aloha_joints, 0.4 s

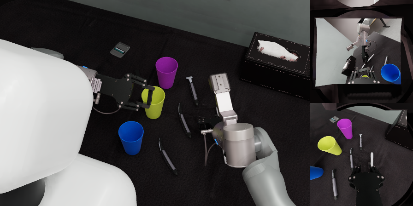R joints 32 50 -52 -104 61 39 -16, 500 -125 54, 62 37 -69, 51 -86 1, 26. L joints -77 41 120 -76 -20 -52 4, 443 31 145, 15 -98 -13, -73 -2 -69, 39. Camera -115 -229 938, 55 24 -80, 39 -92 0
[-1.337, 0.722, 2.093, -1.321, -0.345, -0.907, 0.076, 0.53, 0.557, 0.865, -0.909, -1.817, 1.073, 0.687, -0.280, 0.35]

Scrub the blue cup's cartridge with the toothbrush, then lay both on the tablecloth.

[-1.375, 0.730, 2.140, -1.373, -1.224, -0.742, -0.556, 0.00, 0.524, 0.838, -0.892, -1.762, 1.063, 0.603, -0.326, 0.37]
